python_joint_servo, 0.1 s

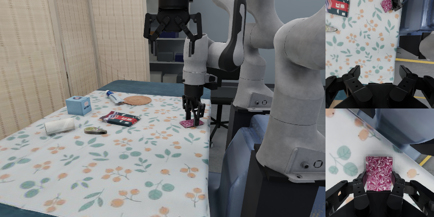R joints 43 11 1 -159 -1 169 147, 269 12 20, 0 0 -100, -55 84 0, 53. L joints 1 -42 -1 -154 1 112 45, 326 259 307, 0 2 -100, -100 0 0, 85. Camera 258 839 371, 15 -93 -35, -99 -16 0
right.servo_j([0.752, 0.186, 0.018, -2.776, -0.015, 2.957, 2.559])
right.gripper.move(0.053)
left.servo_j([0.018, -0.725, -0.009, -2.688, 0.019, 1.962, 0.790])
left.gripper.move(0.085)

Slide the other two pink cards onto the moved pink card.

right.servo_j([0.750, 0.185, 0.019, -2.777, -0.018, 2.957, 2.554])
right.gripper.move(0.085)
